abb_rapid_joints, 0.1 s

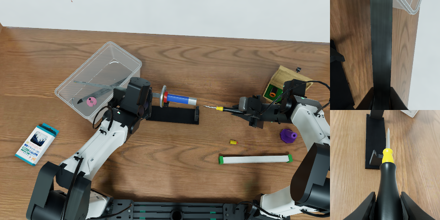R joints -12 96 60 -45 -55 -100, 330 -185 153, 28 78 -56, 94 -12 30, 24. L joints -22 82 48 -10 -6 -100, 376 124 162, 72 -15 -68, 68 -8 73, 14. Camera -23 57 933, 41 0 -91, 4 -100 2
T_ROB_R: MoveAbsJ [-12.4,96.0,60.2,-45.4,-55.0,-99.8], vmax, fine, tool0;
T_ROB_R: g_MoveTo 24.4;
T_ROB_L: MoveAbsJ [-22.0,82.4,48.3,-9.6,-6.2,-100.0], vmax, fine, tool0;
T_ROB_L: g_MoveTo 13.9;

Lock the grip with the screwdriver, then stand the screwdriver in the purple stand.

T_ROB_R: MoveAbsJ [-11.1,93.5,59.7,-43.7,-58.2,-97.2], vmax, fine, tool0;
T_ROB_R: g_MoveTo 11.2;
T_ROB_L: g_MoveTo 0.0;
